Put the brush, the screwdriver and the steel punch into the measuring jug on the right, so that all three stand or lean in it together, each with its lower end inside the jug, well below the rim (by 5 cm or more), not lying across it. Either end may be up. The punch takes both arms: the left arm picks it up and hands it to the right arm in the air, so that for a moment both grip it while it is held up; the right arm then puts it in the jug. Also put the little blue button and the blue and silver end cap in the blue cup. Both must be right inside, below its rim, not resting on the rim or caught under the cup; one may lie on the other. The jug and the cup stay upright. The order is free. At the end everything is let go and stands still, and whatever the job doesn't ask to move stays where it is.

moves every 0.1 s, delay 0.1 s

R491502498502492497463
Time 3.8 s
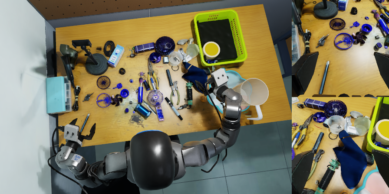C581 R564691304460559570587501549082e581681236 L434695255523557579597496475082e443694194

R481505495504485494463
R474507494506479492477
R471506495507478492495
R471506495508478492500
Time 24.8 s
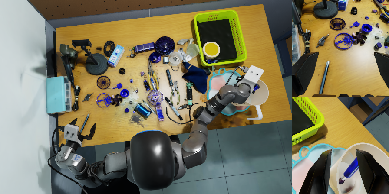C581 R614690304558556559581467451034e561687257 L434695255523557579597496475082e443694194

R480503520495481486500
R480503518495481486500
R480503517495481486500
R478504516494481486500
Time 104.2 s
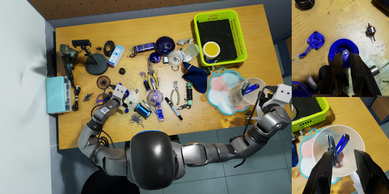C581 R622679283527570566594495467030e587665228 L472731292531579553588497453009e437690232

L498495511505499499492
L497495510505498500492
L497494509504498500492
L498493509504498500492
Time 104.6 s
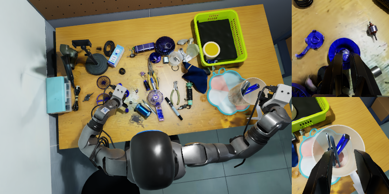C581 R622679283527570566594495467030e587665228 L472732292531579553588497453009e437690232

L498492510504499500492
L498492510505499500492
L498491510505499500492
L498490510505498500492
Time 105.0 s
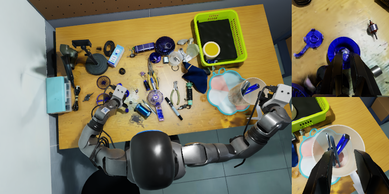C581 R622679283527570566594495467030e587665228 L472732292531579553588497453009e437691232

L498491509504498500492
L498491509504499500492
L498491509504499500492
L498490509504499500492
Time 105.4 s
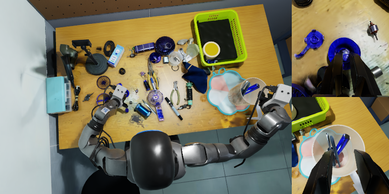C581 R622679283527570566594495467030e587665228 L472732292531579553588497453009e437691232

L498491509504499500492
L498491509504499500492
L498490510504498500492
L498490510505498500492
L498490510504499500492
L498490510505499499492
L498490510505499499492
L498490510505498500492
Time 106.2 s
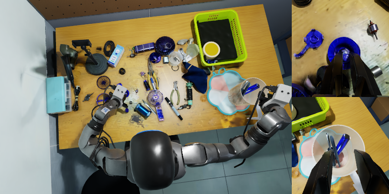C581 R622679283527570566594495467030e587665228 L472732292532579553588496453009e437691232

L497490510504498500492
L497491509504499500492
L498490509504499500492
L498490510505498500492
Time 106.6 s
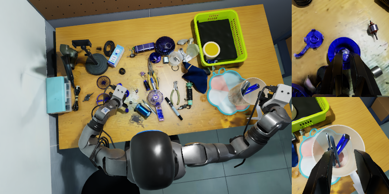C581 R622679283527570566594495467030e587665228 L472732292531579553588497453009e437691232

L498490510505498500492
L498490510504499500492
L498490510504499499492
L498490510504499499492
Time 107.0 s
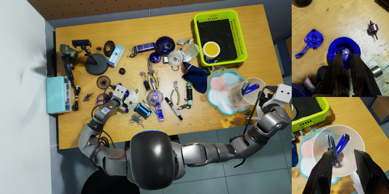C581 R622679283527570566594495467030e587665228 L472732292531579553588497453009e437691232

L498490510504498500492
L498490510505498500492
L498490510505499500492
L498489510505499500492
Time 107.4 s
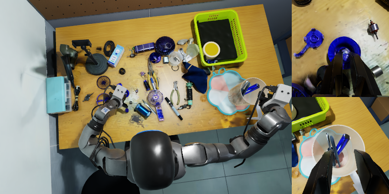C581 R622679283527570566594495467030e587665228 L472732292531579553588497453009e437691232

L498489510505499500492
L498490510505499500492
L498490510504499500492
L497490511505498500492
L497490513504498500492
L497490514504498500492
L497490513504499500492
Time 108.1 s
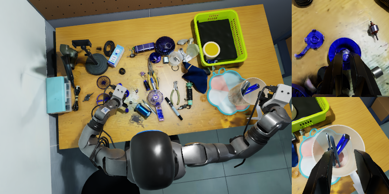C581 R622679283527570566594495467030e587665228 L472732293531579553588497453009e437691232

L498491510504499500492
L498491510505499500492
L497490511505499500492
L497490511505499500492
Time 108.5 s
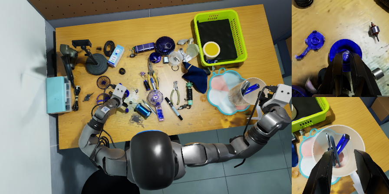C581 R622679283527570566594495467030e587665228 L472732293532579553588496453009e438691233

L498491510504499500492
L497490510505498501492
L497490510505498501492
L498489510505499500492
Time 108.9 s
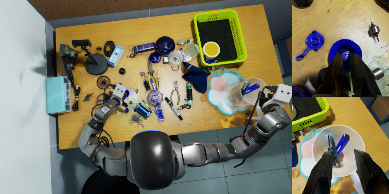C581 R622679283527570566594495467030e587665228 L472732293531579553588497453009e438691233

L498490510504499500492
L498490510504499500492
L498490510504499500492
L498490510505499500492
L498490510505499500492
L498490510505498500492
L498490510505498500492
L498490510504499500492
L499490510504499499492
L499490510504499499492
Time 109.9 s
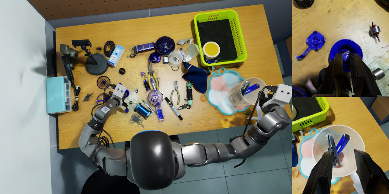C581 R622679283527570566594495467030e587665228 L472732293531579553588497453009e438691233

L498490510504499500492
L498490510505499500492
L498490510505499500492
L498490510505498500492
L498490510505498500492
L498490509504499500492
L499490509504499499492
